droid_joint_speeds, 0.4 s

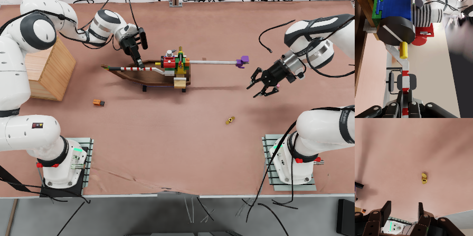R joints -5 -15 11 -163 52 117 26, 251 -346 149, -31 64 -71, -87 -49 -6, 47. L joints 5 60 -30 -84 -37 73 45, 378 165 178, -88 -47 1, 2 -1 100, 12. Camera -225 8 1027, 37 -1 -93, -2 -100 0

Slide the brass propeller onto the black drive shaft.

[0.26, 0.09, 0.29, -0.09, 0.15, 0.37, 0.11, 0.46, 0.00, 0.00, 0.00, 0.00, 0.00, 0.00, 0.00, 1.00]
